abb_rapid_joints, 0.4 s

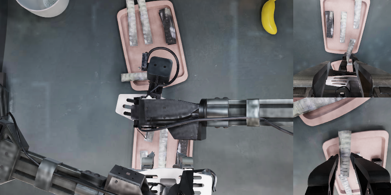R joints 1 29 -7 0 70 102, -10 -1 53, 0 -4 -100, -20 -98 4, 19. L joints -17 37 -42 16 100 73, -97 -29 175, 27 1 -96, -1 100 0, 46. Camera -8 -11 854, 5 3 -100, 2 -100 -3
T_ROB_R: MoveAbsJ [1.3,28.6,-6.7,-0.3,69.6,102.2], vmax, fine, tool0;
T_ROB_R: g_MoveTo 19.0;
T_ROB_L: MoveAbsJ [-17.1,36.6,-41.7,15.5,99.7,72.9], vmax, fine, tool0;
T_ROB_L: g_MoveTo 45.6;

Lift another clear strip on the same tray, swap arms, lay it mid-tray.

T_ROB_R: MoveAbsJ [-7.2,18.5,-12.4,-0.3,83.5,84.4], vmax, fine, tool0;
T_ROB_R: g_MoveTo 6.5;
T_ROB_L: MoveAbsJ [-12.6,32.8,-34.0,15.9,94.8,76.3], vmax, fine, tool0;
T_ROB_L: g_MoveTo 45.5;
